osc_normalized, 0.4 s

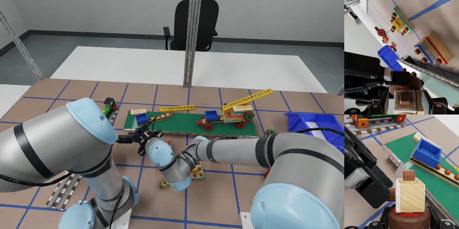R 379 195 162, 64 29 -71, 68 -65 34, 51. L 371 242 171, 18 -95 -24, 61 30 -74, 48. Camera -110 57 897, 67 3 -74, 6 -100 1

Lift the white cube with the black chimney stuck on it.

[0.000, 0.000, 0.000, 0.000, 0.000, 0.000, 0.75, -0.012, 0.075, 0.021, 0.000, 0.000, 0.000, -0.09]
